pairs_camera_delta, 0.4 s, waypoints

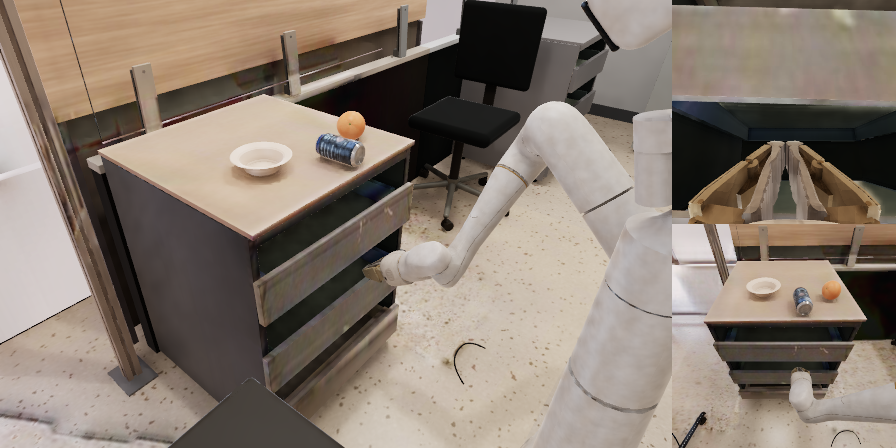R 94 138 1340, -63 17 76, -65 42 -63, 0. Camera 1313, 0 -83 -56

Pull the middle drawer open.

position x=-40 y=+15 z=+48 rotation rx=-0.3 ry=+0.1 rz=-0.4
